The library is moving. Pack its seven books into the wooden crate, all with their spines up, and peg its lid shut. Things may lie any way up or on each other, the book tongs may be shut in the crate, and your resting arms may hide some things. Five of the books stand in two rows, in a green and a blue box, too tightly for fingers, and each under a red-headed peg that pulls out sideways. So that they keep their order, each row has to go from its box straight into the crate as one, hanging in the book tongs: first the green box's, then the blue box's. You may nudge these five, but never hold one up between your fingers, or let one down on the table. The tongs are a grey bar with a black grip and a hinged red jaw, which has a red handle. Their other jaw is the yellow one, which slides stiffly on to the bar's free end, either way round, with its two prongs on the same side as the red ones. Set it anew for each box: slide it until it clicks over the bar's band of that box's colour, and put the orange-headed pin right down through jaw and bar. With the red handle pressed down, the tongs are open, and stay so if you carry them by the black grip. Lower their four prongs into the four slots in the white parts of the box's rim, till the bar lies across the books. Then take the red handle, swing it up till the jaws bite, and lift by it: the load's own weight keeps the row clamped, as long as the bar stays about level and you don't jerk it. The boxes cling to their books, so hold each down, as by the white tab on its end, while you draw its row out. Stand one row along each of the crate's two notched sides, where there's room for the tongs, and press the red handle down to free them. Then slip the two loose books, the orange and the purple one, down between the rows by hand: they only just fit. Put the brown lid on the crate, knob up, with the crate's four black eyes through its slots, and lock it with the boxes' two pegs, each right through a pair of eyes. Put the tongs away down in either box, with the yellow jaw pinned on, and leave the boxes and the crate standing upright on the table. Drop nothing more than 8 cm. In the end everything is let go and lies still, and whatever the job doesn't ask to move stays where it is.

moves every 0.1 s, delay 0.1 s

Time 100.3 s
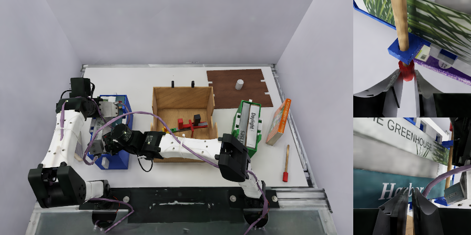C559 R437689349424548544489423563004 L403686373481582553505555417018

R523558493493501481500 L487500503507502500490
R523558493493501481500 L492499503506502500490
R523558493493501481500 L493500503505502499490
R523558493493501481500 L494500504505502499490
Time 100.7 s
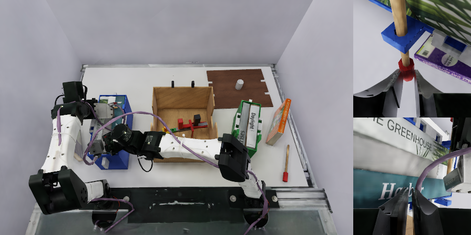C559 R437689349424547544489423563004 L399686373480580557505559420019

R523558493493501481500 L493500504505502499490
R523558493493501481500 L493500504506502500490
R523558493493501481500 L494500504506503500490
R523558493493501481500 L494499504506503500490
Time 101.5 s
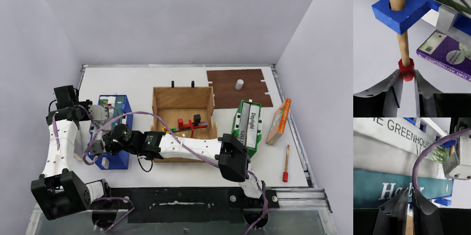C559 R437689349424547544489423563004 L394687373481576562505564423019

R523558493493501481500 L502500504
R523558493493501481500 L502500504
R523558494493501481500 L503500504
R523558493493501481500 L502500503
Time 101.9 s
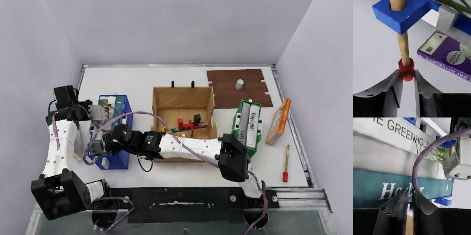C559 R437689349424547544489423563004 L394686373481576563504564424019

R523558493493501481500 L501500503
R523558493493501482500 L501500502
R523558493493501481500
R523558493493501481500
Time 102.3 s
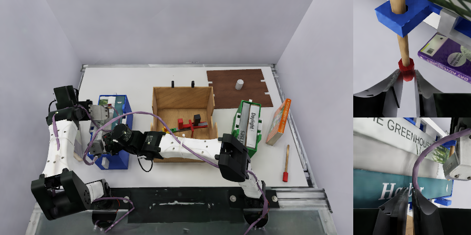C559 R437689349424548544489423563004 L395687373482575563504565424019

R523558493493501481500 L494500501504500500490
R523558493493501481500 L487500502506500500490
R523558493493501481500 L480499501509500501490
R523558493493501482500 L476497501509500502490
R523558493493501482500 L478496502510501502490
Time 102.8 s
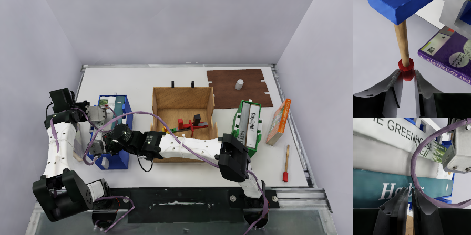C559 R437689349424548544489423563004 L390688373482571568506569428018

R523558493493501481500 L480495502510502502490
R523558493493501481500 L481495503511502501490
R523558493493501481500 L481494503512502501490
R523558493493501481500 L480494503514502501490
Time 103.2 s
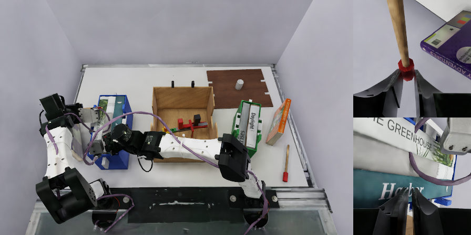C559 R437689349424548544489423563004 L383688373481565574506576435018

R523558493493501481500 L480493503515503502490
R523558493493501481500 L488492504511503502490
R523558493493501482500 L489491504511503502490
R523558493493501482500 L491491505510503502490
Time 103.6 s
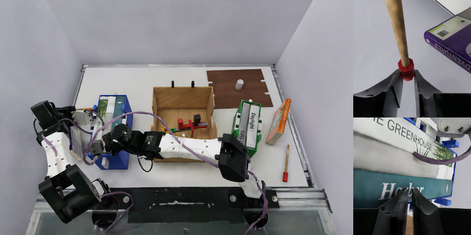C559 R437689349424548544489423563004 L377688373481556580505582443018

R523558493493501481500 L489493503510502501490
R523558493493501481500 L492493503508502501490
R523558493493501481500 L494494505507502501490
R523558493493501481500 L494496505506502501490
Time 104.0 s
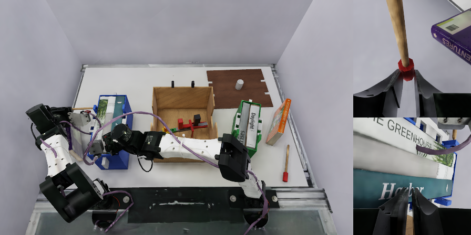C559 R437689349424548544489423563004 L374687373481550585505587450018

R523558493493501481500 L492498503506502500490
R523558493493501481500 L490500502506501500490
R523558493493501482500 L491500502506501500490
R523558493493501482500 L496500503504501500490
